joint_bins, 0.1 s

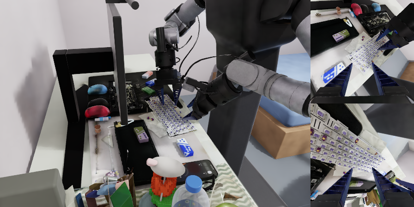R joints -25 -52 45 -127 -55 73 108, 219 -87 67, -5 33 -94, -69 67 28, 61. L joints -13 63 -68 -145 -4 49 26, 194 49 103, 43 -56 -71, -55 -78 28, 63. Camera 500 722 574, -22 -83 -51, -97 25 1

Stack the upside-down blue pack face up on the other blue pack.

134 120 122 127 124 125 128 154 121 125 130 130 144 128 125 155
